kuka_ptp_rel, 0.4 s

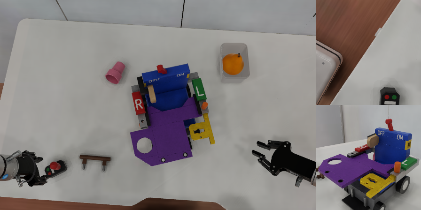R joints -11 91 -87 -75 -70 -73 80, 286 -242 143, 46 74 -49, 85 -53 0, 22. L joints -6 -60 114 106 103 67 34, 231 329 107, 8 -17 -98, 86 50 -2, 48. Camera 160 18 920, 30 1 -95, 2 -100 0

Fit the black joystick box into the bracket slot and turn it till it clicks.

R: PTP_REL {A1 0.20, A2 0.16, A3 -0.08, A4 0.20, A5 -0.05, A6 0.05, A7 -0.08}
R: GRIP(23.0)
L: PTP_REL {A1 0.03, A2 0.17, A3 0.68, A4 0.47, A5 1.06, A6 -0.01, A7 0.10}
L: GRIP(47.9)
